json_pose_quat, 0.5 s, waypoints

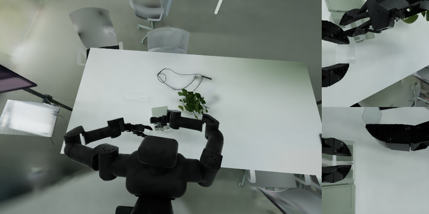R 305 46 68, -8 41 -91, 98 20 0, 20. L 220 88 144, -6 -70 -71, -100 9 0, 46. Camera 67 -8 1360, 31 2 -95, 7 -100 0
{"right": {"position": [0.305, 0.046, 0.068], "rotation": [0.164, -0.618, -0.757, -0.136], "gripper": 0.020}, "left": {"position": [0.220, 0.088, 0.144], "rotation": [0.280, 0.624, -0.681, 0.260], "gripper": 0.046}}

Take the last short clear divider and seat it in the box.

{"right": {"position": [0.278, 0.045, 0.125], "rotation": [0.178, -0.370, -0.875, -0.256]}, "left": {"position": [0.220, 0.087, 0.145], "rotation": [0.281, 0.624, -0.681, 0.261], "gripper": 0.035}}
